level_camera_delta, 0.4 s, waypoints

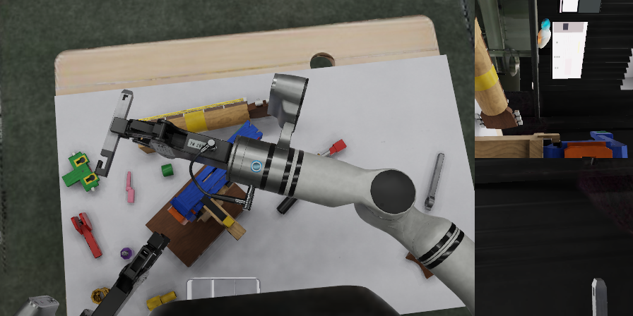R -140 629 159, -96 1 27, 0 100 -4, 10. L -119 803 26, 59 -1 81, 0 -100 -1, 62. Camera 1018, 0 98 19, 100 0 0

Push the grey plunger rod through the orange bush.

R500501500500500500490 L491456504498497500463
